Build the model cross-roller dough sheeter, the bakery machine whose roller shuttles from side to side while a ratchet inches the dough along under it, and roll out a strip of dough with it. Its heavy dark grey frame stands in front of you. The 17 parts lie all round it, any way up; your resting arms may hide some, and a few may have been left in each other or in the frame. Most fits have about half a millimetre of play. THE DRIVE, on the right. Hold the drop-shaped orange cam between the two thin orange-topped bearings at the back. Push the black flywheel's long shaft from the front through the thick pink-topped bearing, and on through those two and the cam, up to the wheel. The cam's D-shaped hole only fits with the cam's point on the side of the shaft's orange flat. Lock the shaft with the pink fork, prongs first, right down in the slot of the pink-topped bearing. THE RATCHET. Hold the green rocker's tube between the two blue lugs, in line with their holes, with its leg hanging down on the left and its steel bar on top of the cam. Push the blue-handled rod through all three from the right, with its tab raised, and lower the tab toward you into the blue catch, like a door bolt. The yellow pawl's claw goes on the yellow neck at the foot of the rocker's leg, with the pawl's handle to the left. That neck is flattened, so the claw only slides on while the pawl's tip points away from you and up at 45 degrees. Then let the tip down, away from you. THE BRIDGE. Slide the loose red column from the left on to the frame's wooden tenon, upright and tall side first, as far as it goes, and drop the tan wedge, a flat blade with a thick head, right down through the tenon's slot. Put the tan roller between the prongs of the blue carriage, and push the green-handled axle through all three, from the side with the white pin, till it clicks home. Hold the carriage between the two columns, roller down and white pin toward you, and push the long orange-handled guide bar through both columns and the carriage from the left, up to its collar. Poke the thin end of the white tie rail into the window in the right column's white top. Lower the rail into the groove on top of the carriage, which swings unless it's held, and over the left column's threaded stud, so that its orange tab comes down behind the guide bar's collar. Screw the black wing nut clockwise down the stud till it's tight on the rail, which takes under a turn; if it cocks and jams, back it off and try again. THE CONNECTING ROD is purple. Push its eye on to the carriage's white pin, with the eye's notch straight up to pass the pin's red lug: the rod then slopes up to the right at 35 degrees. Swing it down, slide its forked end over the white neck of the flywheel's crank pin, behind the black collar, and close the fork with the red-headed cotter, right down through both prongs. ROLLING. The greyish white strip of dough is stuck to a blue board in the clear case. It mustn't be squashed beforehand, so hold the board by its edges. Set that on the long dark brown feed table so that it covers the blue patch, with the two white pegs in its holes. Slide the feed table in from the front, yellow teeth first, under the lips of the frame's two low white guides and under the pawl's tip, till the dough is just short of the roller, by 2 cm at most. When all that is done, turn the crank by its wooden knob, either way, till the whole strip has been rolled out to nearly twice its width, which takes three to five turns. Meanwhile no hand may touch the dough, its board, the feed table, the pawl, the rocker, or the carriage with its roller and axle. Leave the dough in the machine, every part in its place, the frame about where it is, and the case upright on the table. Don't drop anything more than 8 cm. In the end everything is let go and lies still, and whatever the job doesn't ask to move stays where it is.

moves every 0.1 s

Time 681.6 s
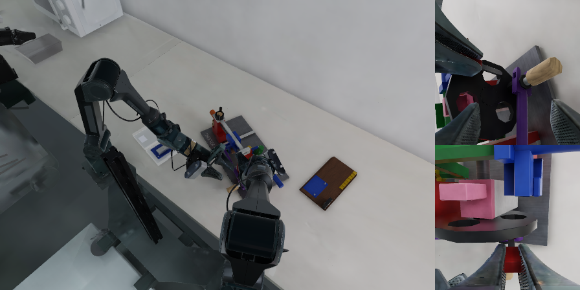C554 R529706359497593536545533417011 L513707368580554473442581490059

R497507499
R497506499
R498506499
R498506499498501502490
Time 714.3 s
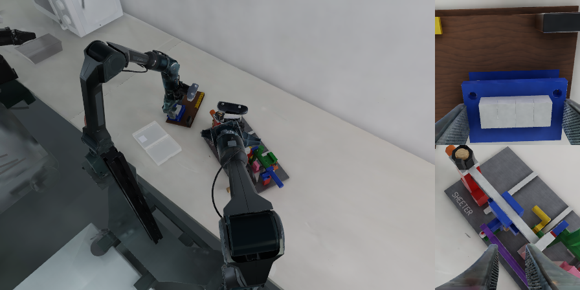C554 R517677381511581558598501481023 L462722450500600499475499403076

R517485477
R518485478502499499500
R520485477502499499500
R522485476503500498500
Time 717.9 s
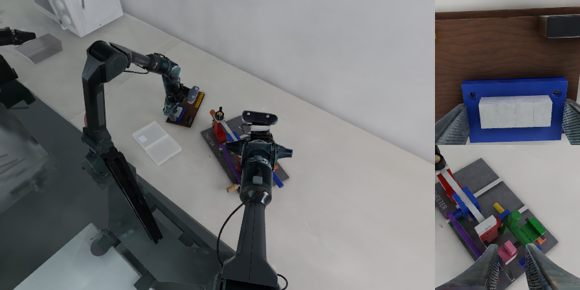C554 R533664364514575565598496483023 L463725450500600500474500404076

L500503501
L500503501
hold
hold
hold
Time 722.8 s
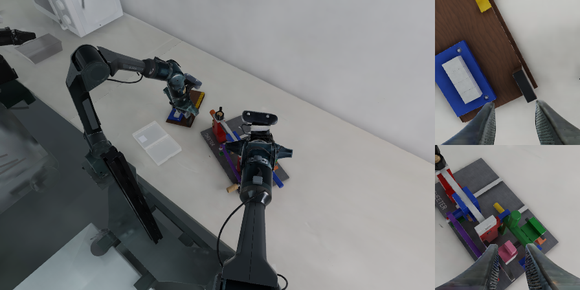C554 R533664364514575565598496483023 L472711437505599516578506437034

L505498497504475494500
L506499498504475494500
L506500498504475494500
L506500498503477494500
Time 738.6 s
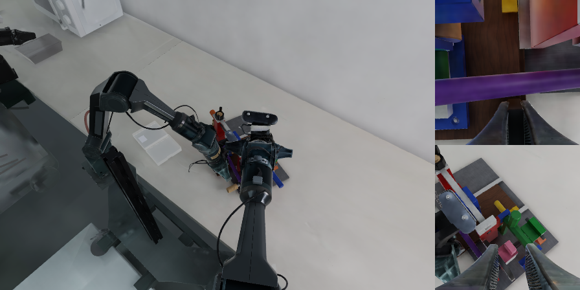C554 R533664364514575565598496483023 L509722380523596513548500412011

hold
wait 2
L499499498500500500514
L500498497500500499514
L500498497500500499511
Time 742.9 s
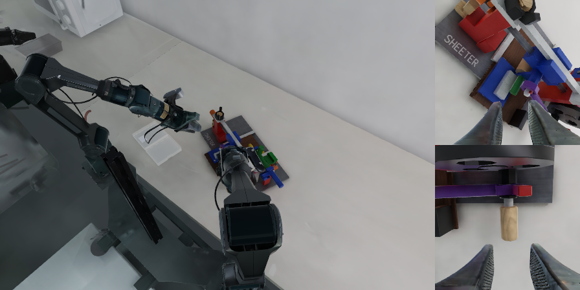C554 R516707357502598521545518413031 L487690401566574516575440472023

R498501500 L501492509494492491500
L501492509495492492500
L501492509495493492500
L501492509494492492500
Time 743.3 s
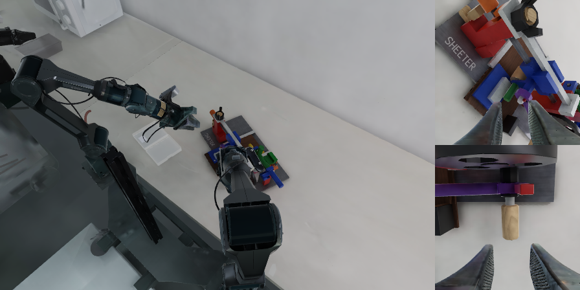C554 R515707357502598521546518413031 L486688403569570517572433482023

L501492508496494493500
L502494506497496494500
L503495504498498496500
L504496503499499497500
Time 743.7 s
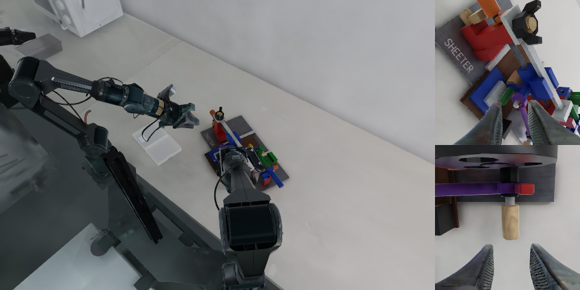C554 R515707357502598521546518413031 L486688404571568518570430487023

L504496502
L504496503
L504496503
L503497502
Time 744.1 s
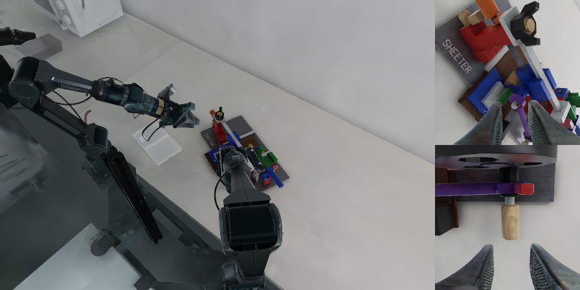C554 R515707357502598521546518413031 L486687404572567518570429487023

L503498501
L502499501
hold
hold
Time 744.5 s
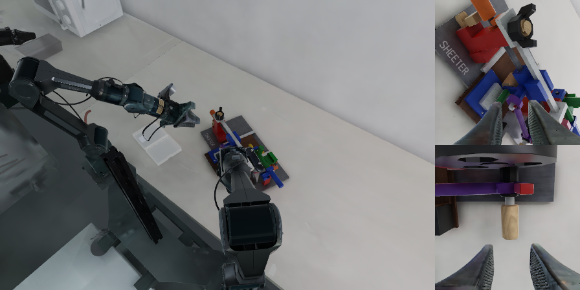C554 R515707357502598521546518413031 L487687405572567518569429487023

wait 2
R500510503
R500520505
R500518505
R500517505501500499500
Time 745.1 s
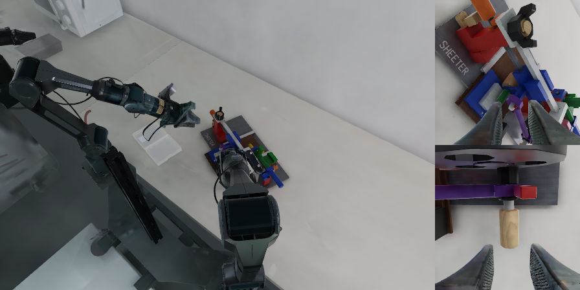C554 R515712358502598520546517413031 L487687405572567518569429487023

R500515505
R500516505
R501514504
R502511504
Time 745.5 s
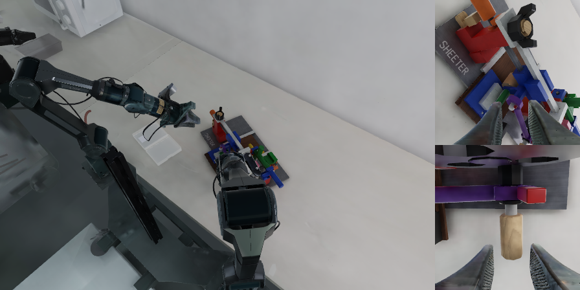C554 R515717359502598521546518413031 L487687405572567518569429487023

R502509503
R502508503
R502508503
R502509503
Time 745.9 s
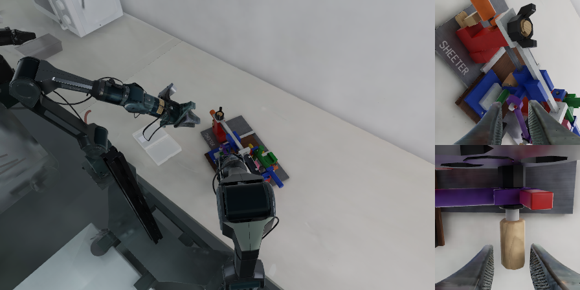C554 R515720360502598521546518413031 L487687405572567518569429487023

R502506502
R502503501
R502501501
R502501500
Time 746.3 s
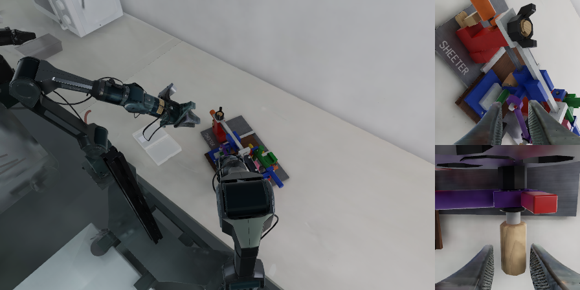C554 R515721360502598521546518413031 L487687405572567518569429487023

R502500500
hold
hold
hold
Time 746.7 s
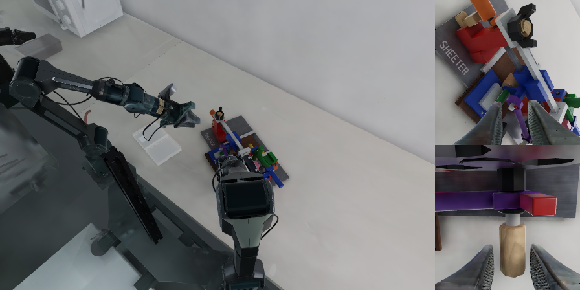C554 R515722360502598521546518413031 L487687405572567518569429487023

R500500500500500500468
R500500500500500500468
R500500500500500500481
R500500500500500500482
R500500500500500500482
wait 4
R495498509
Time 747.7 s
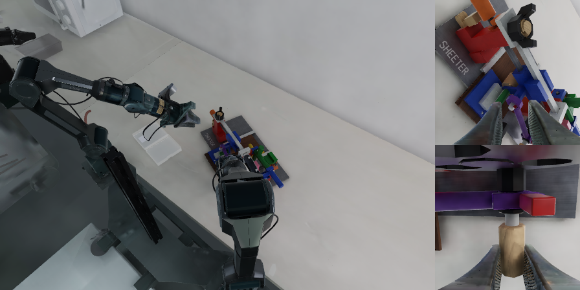C554 R515722360502598521546518413019 L487687405572567518569429487023

R491497518
R488491524
R487486526
R489478521
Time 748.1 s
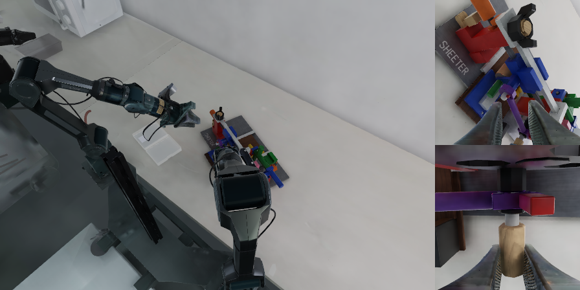C554 R512720366503598520546517413019 L487687405572567518569429487023

R491472518
R495468510
R498464504
R502463496
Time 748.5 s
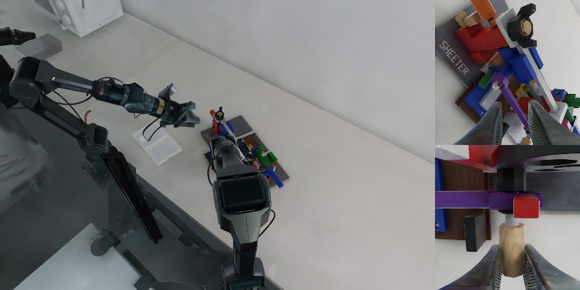C554 R510712369503598521547517413019 L487687405572567518569429487023

R505465489
R510472481
R513478476
R515488473
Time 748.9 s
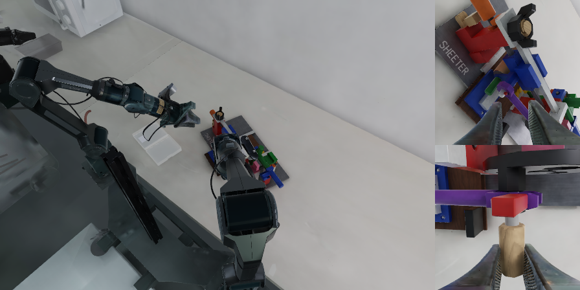C554 R513704364503597522546519413019 L487687405572567518569429487023

R516496471
R516506471
R515514472
R512522477
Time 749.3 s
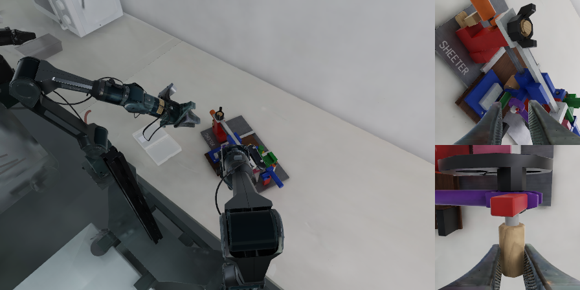C554 R517705356503598522546518413019 L487687405572567518569429487023

R509528482
R504529493
R501531499
R496530507
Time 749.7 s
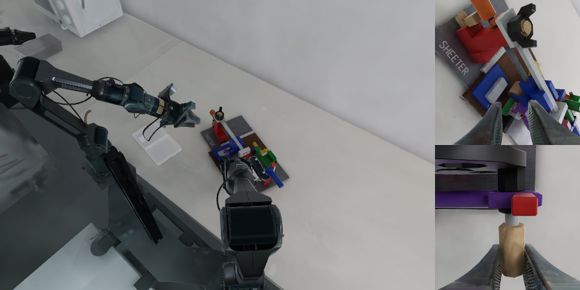C554 R519714353503598521547517413019 L487687405572567518569429487023

R493527513
R490521519
R488516523
R487507525
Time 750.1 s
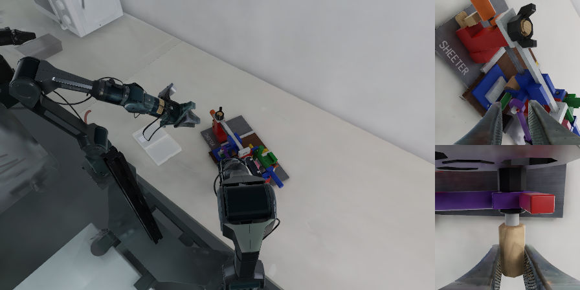C554 R516721359502598522546518413019 L487687405572567518569429487023

R486501526
R487492525
R487485524
R489478520
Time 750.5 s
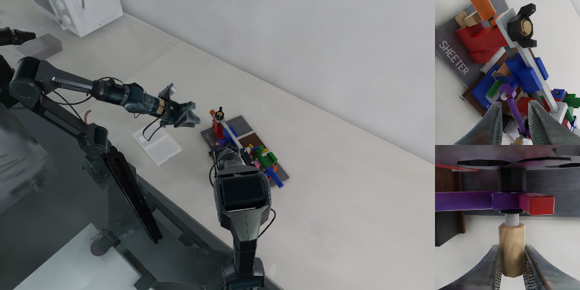C554 R512720366503598520546517413019 L487687405572567518569429487023

R491472517
R495468510
R499465503
R503464495
